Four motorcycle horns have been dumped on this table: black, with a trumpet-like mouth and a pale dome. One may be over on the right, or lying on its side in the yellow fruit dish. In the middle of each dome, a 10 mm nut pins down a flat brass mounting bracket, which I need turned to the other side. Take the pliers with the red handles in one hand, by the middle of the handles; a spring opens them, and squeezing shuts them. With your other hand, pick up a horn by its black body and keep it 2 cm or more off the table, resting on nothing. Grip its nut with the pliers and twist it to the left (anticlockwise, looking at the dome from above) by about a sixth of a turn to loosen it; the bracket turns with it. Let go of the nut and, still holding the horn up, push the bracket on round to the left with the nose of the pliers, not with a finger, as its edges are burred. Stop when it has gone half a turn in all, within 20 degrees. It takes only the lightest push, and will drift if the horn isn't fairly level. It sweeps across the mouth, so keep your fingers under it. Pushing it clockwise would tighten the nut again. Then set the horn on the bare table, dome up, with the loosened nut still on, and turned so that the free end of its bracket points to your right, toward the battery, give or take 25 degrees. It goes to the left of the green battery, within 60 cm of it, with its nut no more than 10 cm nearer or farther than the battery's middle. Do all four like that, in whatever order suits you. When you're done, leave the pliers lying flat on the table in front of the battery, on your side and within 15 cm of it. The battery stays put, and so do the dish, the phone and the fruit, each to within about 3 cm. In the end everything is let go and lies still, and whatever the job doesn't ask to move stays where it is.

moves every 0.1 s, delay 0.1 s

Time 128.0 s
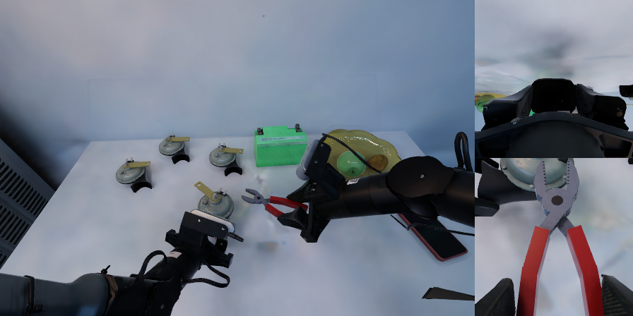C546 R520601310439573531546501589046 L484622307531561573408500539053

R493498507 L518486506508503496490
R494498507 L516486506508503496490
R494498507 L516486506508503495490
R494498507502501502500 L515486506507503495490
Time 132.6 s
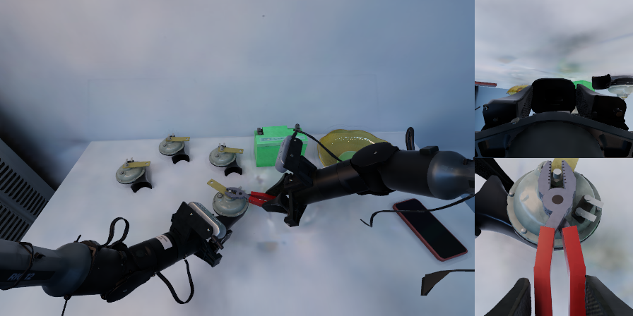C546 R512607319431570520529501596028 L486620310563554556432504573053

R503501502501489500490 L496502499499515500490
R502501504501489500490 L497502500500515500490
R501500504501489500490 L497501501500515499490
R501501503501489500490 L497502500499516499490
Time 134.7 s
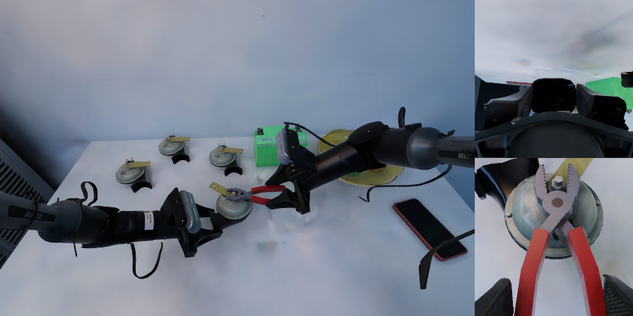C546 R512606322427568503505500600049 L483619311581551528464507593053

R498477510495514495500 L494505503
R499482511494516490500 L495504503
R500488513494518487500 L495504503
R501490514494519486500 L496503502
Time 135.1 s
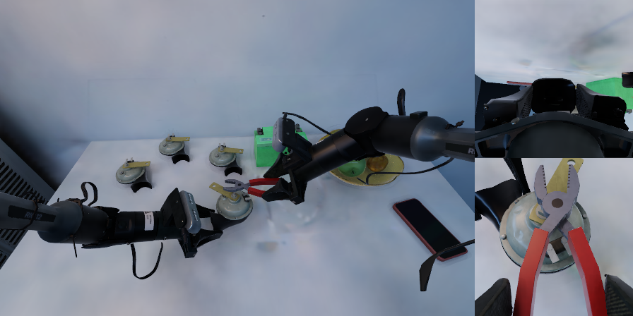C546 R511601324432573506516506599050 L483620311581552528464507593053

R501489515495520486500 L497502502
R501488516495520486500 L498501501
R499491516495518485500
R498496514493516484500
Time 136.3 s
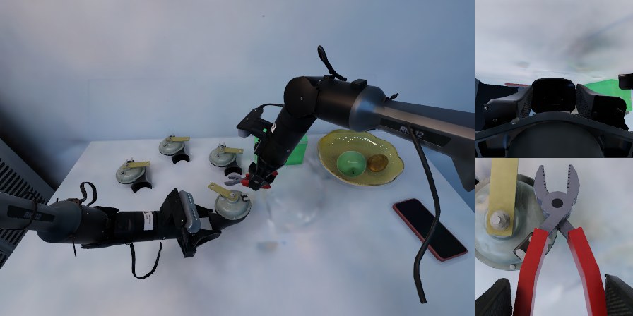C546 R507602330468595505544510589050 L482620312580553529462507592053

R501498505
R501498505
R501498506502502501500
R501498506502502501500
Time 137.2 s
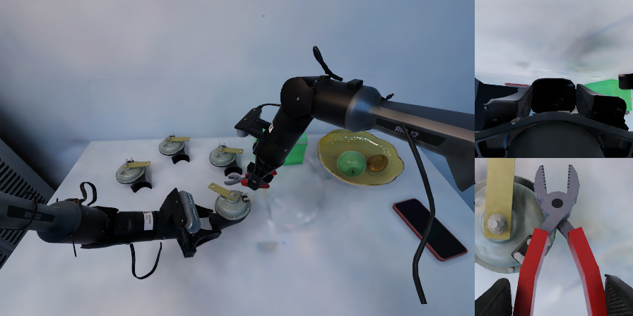C546 R507602331469595506546509589050 L482620312580553529462507592053

hold
hold
hold
R494500498500497501494
R488500496500494502494
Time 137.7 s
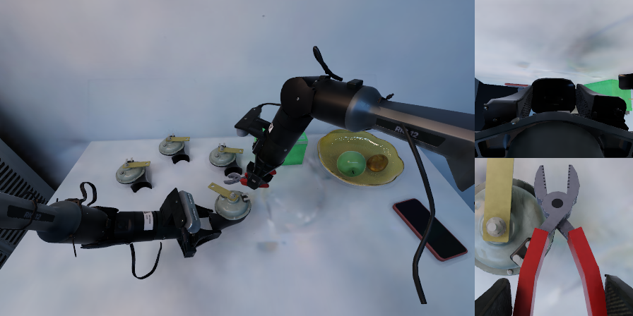C546 R507602331469595506546509588050 L482620312580553529462507592053

R482499492500495502495
R477498488500496502500
R476499485499497502500 L500500501
R477499485 L499500501
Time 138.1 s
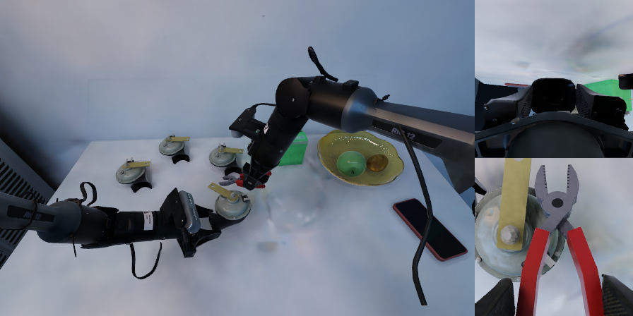C546 R503601329468595506542508590047 L482620312580553529462507592053

R479499485 L497500502500499500490
R480499485500498500500 L496500503
R483499486500496500500 L494500505500498500490
R485499487500495500500 L492500506500497500490
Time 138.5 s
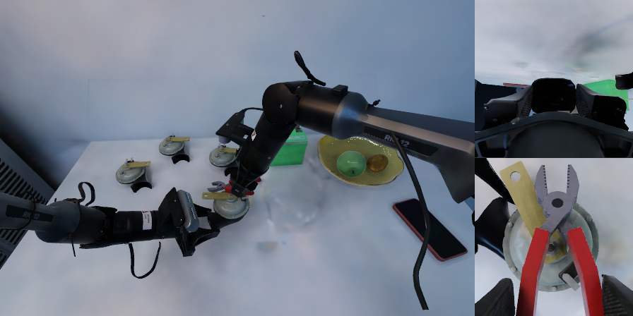C546 R497600324467594505541510591047 L481620312580553530461507592053

R489499489500495500500 L490500507500496500490
R492499491500495500500 L489500508500496500490
R493500491500494499500 L489500508500496500490
R493500491500493499500 L489500507500496500490
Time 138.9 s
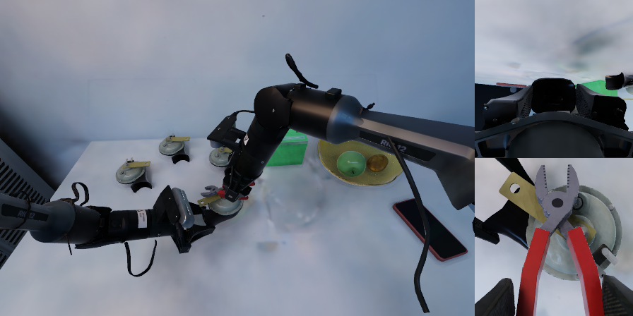C546 R494600322466594504538509592047 L478621315578553534457507590053

R494499490499493499500 L490500507500496500490
R495500489499493499500 L490500507500496500490
R496501490499493499500 L490499507500496500490
R496502491499494499500 L490499507500496500490
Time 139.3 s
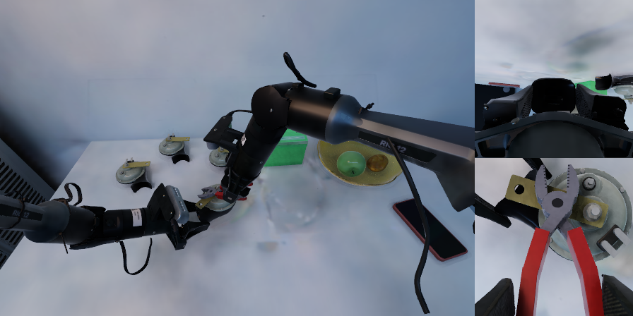C546 R493599320466594504533508594047 L474621317576553537452507588053

R497501491498494499500 L491500506500497500490
R498501492498494499500 L492499505500497500490
R499501493498494500500 L492499505500497500490
R499502494498495500500 L495499504
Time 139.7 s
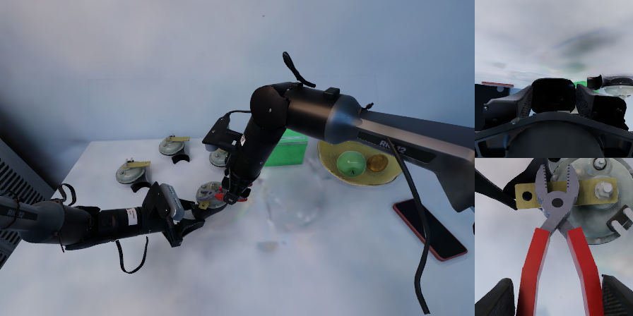C546 R493599319467594503529507595047 L471621318575553540449507586053

R499502494498496500500 L495499503501498500490
R501502495498496499500 L496499503
R501502495498497499500 L497499503
R501502495497498499500 L499499502
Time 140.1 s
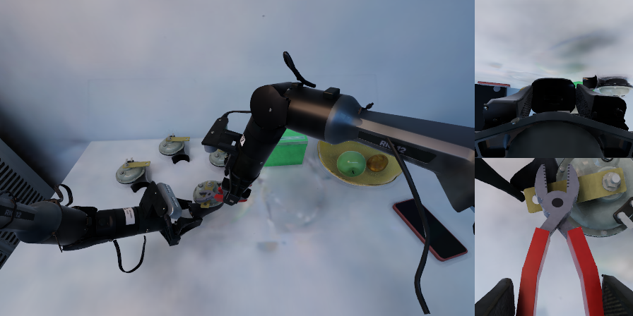C546 R493599319466594502526507596047 L470621319574553542447507584053

R500502496497498500500
R500502496
R499502496
R499502497
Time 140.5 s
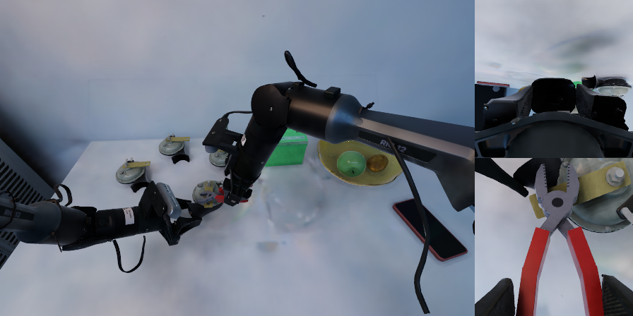C546 R493599318466594500525508596047 L470621319574553542447507584053

R499502498
hold
hold
hold
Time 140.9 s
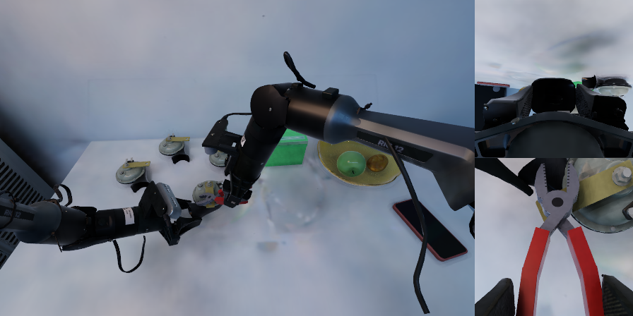C546 R493599318467594499524510597047 L470621319574553542447507584053

hold
R502493499502501504500
R503486499503501508500
R516481496505502514500
R527477495506503519500
R523482497506502516500
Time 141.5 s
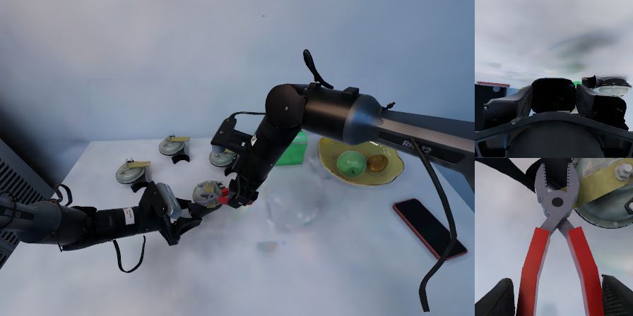C546 R496597316459591500524511596047 L470621319574553542447507584053

R525492504508505509500 L500500503500496499490
R530502509509508504500 L501500505500493499490
R534506511509510502500 L501501506500492500490
R533508520511512498500 L501504507500487501490
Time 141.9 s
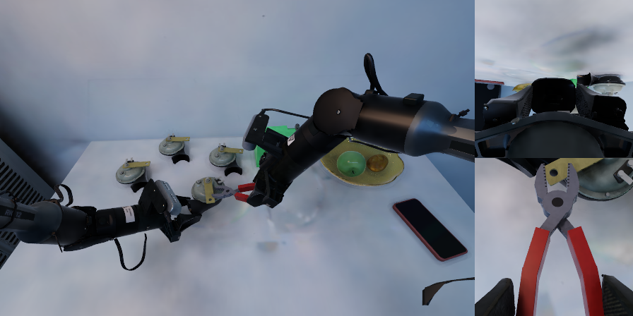C546 R506595316450586508528508596047 L469620322572551547443507582053

R531509526513515495500 L501506510500482501490
R522506522511512495500 L500505508500486501490
R522503526513513494500 L499504511500484502490
R522501530516514494500 L500504512501481502490
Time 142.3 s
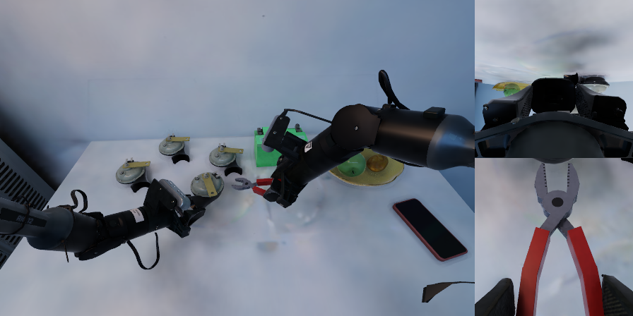C546 R515599323456587523540496591047 L470621325563551558430506571053

R522497536520515495500 L500505513501478502490
R519493537522514497500 L498505515501476501490
R510486535525510501500 L498506516500475501490
R503480532526507504500 L498506516500476501490
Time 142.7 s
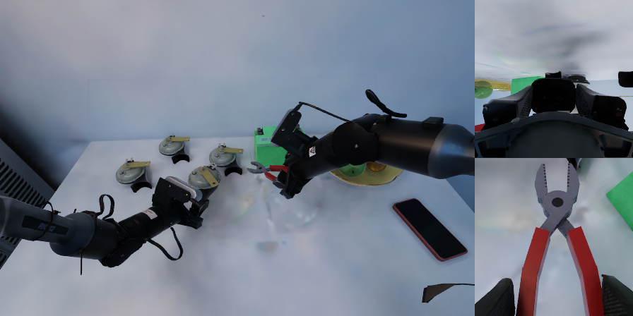C546 R522600334468583545553477581047 L471622331547550573415504552053

R491477526526501509500 L499505517500476501490
R482475520525497512500 L500503518501476501490
R473481510519490515500 L501501518502476501490
R467487501514486518500 L502501518502477500490
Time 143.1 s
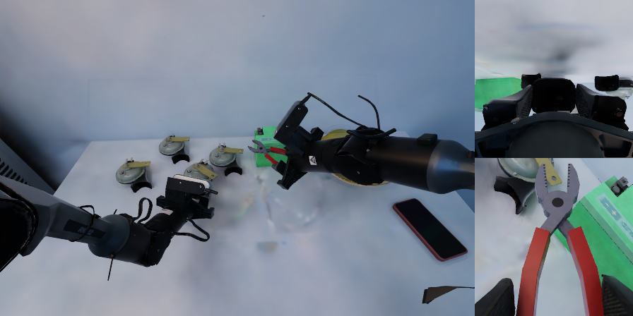C546 R522596343465567566558461571047 L471624336523551583403502526053

R477507500504486515500 L502500517503478500490
R490526502495488513500 L502498516503479500490
R499530502492491509500 L503497512503485500490
R507532503491495506500 L503497511503487500490
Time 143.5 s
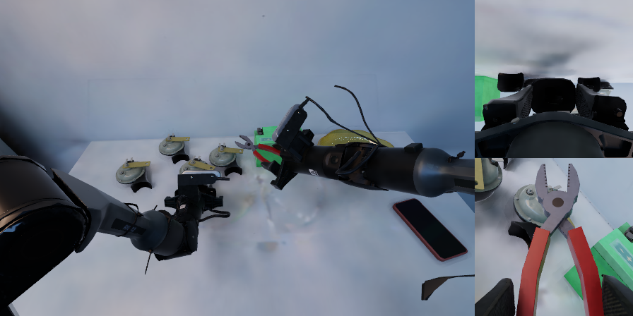C546 R516598345448556564555465576047 L471626342500549587400500499053

R513530505490499504500 L504497511503488500490
R518532508489501504500 L505497511503487501490
R513524505492501503500 L505497507502491501490
R514523503492500503500 L504497507502491501490
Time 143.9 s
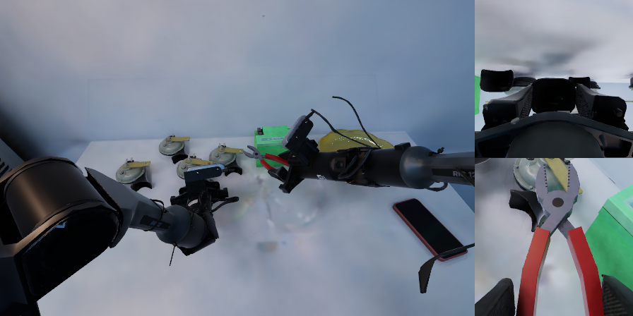C546 R522609348446561558557476578047 L471627346485547587402500482053

R516525503491501504500 L505497509502490500490
R520530503489501505500 L505497511502488501490
R514522501491501504500 L505497508502492501490
R512521499492500504500 L505497508502492501490
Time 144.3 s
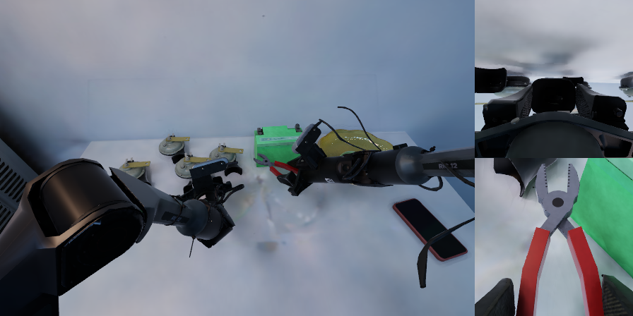C546 R529619350447566553560485578047 L472627349472546584405500468053

R510520498492500504500 L505498508502492501490
R510521498492500504500 L506498509502491501490
R509519498493500504500 L506498508502493501490
R505511498495500503500 L506497505502496501490
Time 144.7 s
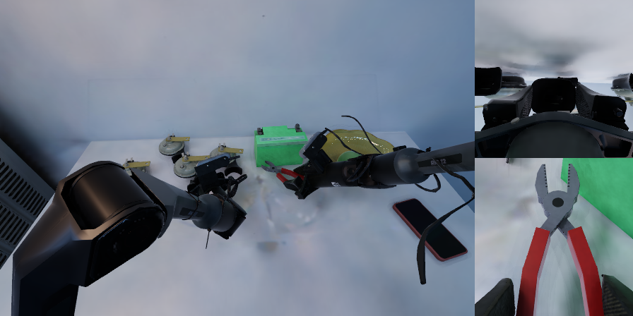C546 R534626350446569549563494578047 L472628352461545580410500456053

R500509497498499503500 L506501503
R497508497499499503500 L506504503502501501490
R496508498 L507506503
R497508497 L507505503502502500490
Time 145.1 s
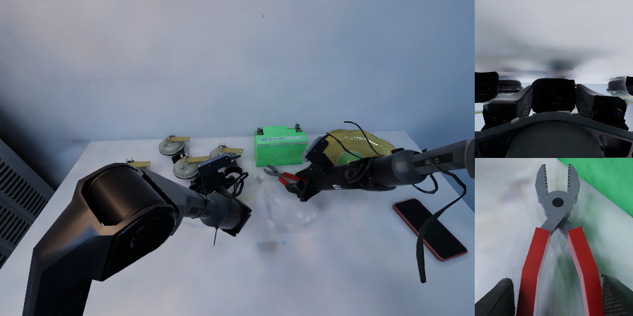C546 R535630350446570547563497578047 L471630352457545578412499452053

R498508497 L507504503
R498508496 L507503503502502499490
R497508496 L507503504
R497507495 L508501504502502500490
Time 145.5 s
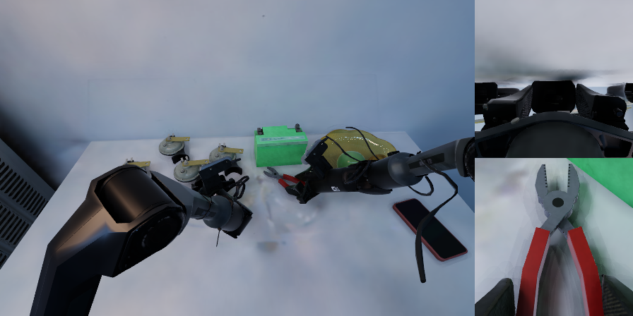C546 R535633350446569547563497578047 L471633352456545578413499451053

R497504495 L507500503
R497501495 L507500502501503500490
R497500496 L507500501501503500490
R497500495 L507500501501503500490
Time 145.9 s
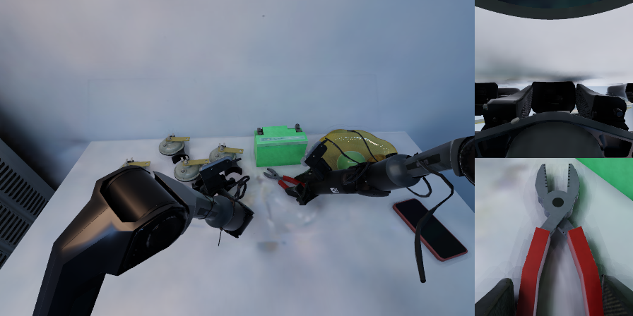C546 R535634350446569547563497578047 L471633353455544578413499450053

R497500495 L507500501500503499490
R497500495 L506500501500503499490
R497500496 L506500501500503500490
R498500498 L505500501
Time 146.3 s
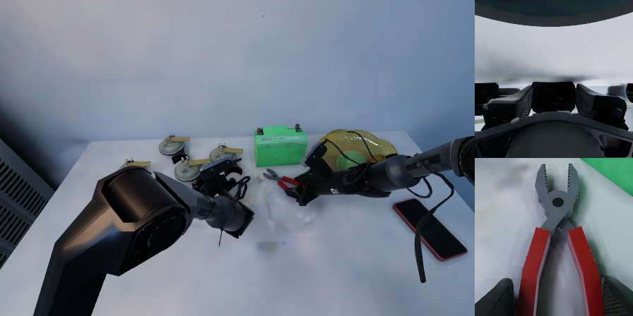C546 R535634350445569547563498578047 L472633353455543578413499451053

L503500500
hold
hold
hold
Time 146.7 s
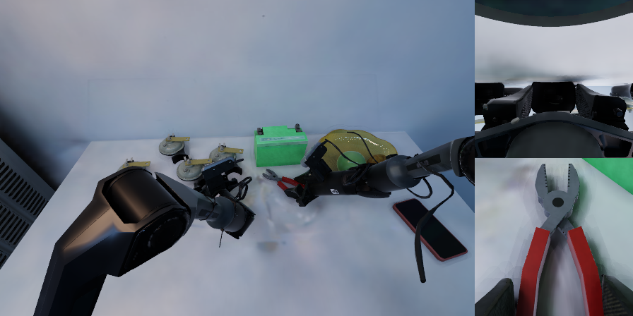C546 R535634349444569546562498578047 L473633353457543579412500452053

hold
R500500500500500500538 L499500500500500500533
R500500500499500500538 L499500500500500500533
R500500500500500500523 L499501499500500500527
R500500500500500500505 L499503498499499499508
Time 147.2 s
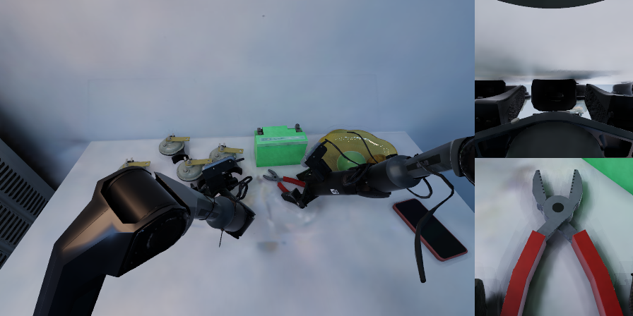C546 R535634349444569546563499578082 L473633354457543580412500453081

L499504498
L499503498
L499503498
R500496500 L500499498
R500492500 L500495497
R501485500 L505483490
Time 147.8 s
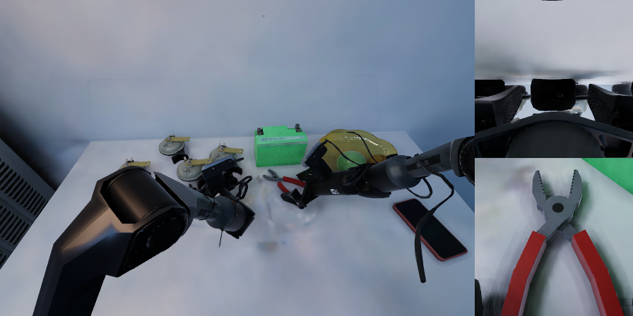C546 R535634349444569546563499578084 L473632354457543579412500452085

R501478501 L509474482
R503476499 L499473475
R505476498 L485477471
R505481498 L480485476
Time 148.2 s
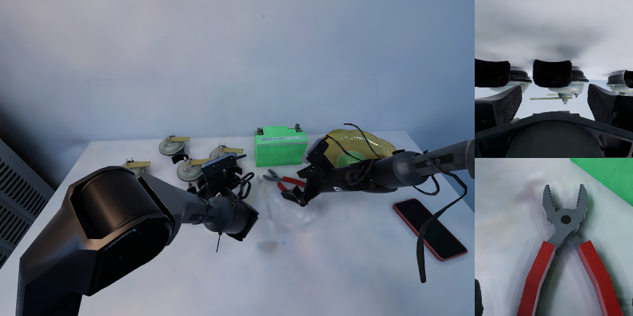C546 R534629348443568545562500579084 L474624348458544580412501453085

R507485493 L474491479
R509487488 L469493481
R510488486 L466494482
R510487486 L465494483
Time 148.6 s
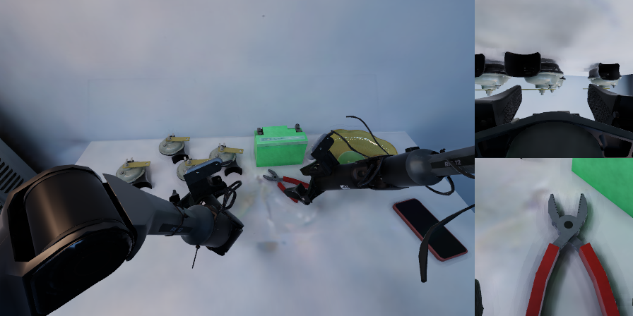C546 R535624345443568545562499579084 L465621339457544579412500452085

R510487485 L464495484
R509488486 L467496485
R506491490 L478498491
R504492492 L482499493
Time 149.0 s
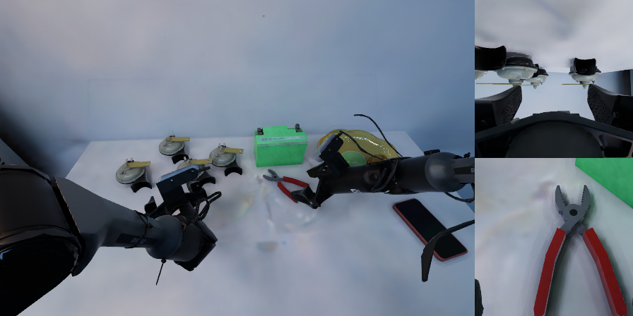C546 R538620341444569546562499578084 L454618334456543579412500452085

R504492492 L484499493
R504492492 L484500493
R504493493 L486500494
R503494495 L489500495
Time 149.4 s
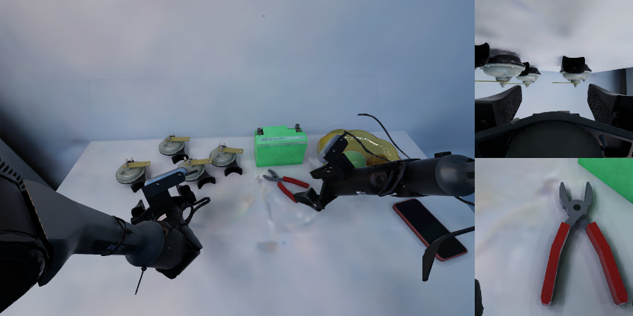C546 R539619338444569546562498578084 L448617331457543579412500452085

R502494496 L491500496
R502494496 L492501497
R502494496 L492501497
R502495496 L492501497
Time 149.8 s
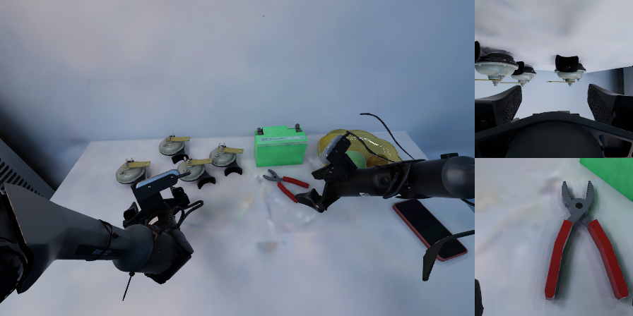C546 R540618337444569546562498578084 L445617329457543579412501452085

R502495497 L493501498
R502496498 L496501499
R501497499 L498502500
R501497499 L499502500
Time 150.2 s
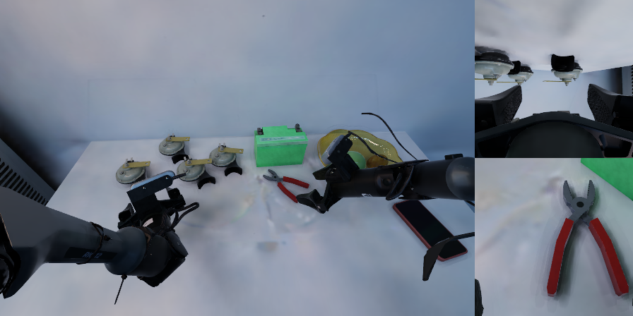C546 R540617336444569546562499578084 L443617328457543579412501452085

R501497499 L499502501
R501497499 L500502501
R501498500 L500502501
hold
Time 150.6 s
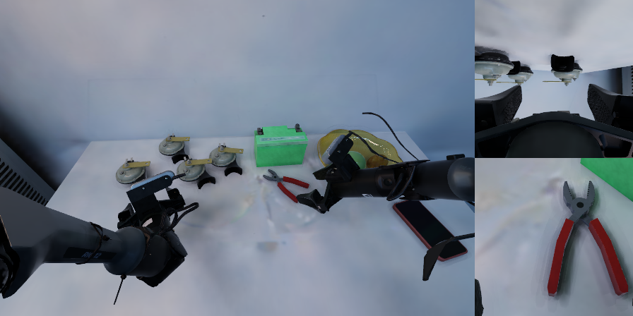C546 R540617336444568546562498578084 L443617328457543579412501452085

hold
hold
hold
hold
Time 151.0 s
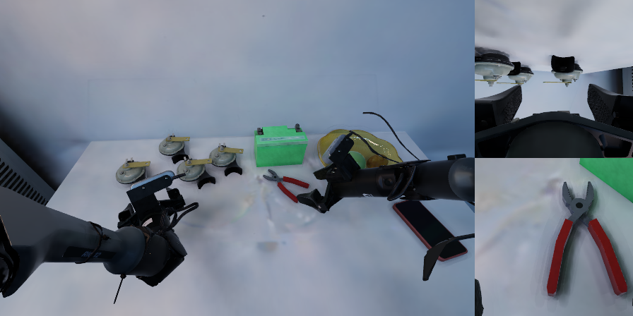C546 R540617336444568546562498578084 L443617328457543579412501452085

hold
hold
hold
hold
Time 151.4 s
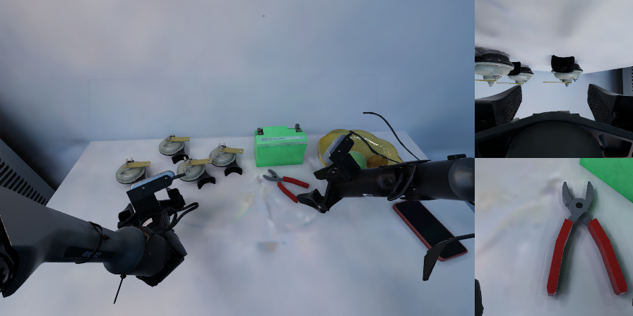C546 R541617336444568546562498578084 L443617328457543579412501452085

hold
hold
hold
hold
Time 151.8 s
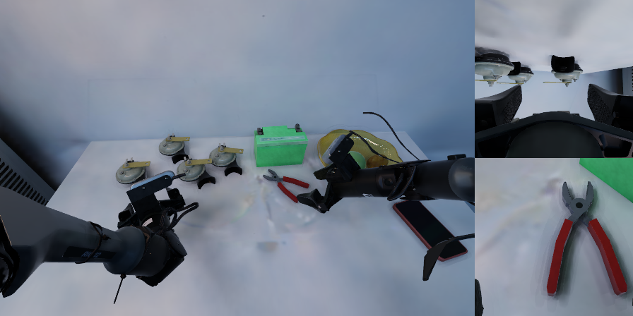C546 R541617336444568546562498578084 L443617328457543579412501452085

hold
hold
hold
hold
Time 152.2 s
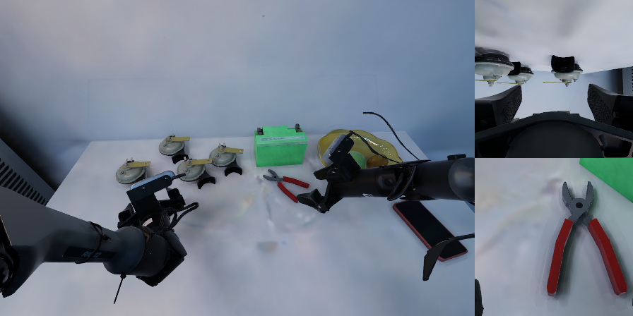C546 R541617336444568546562498578084 L443617328457543579412501452085

done
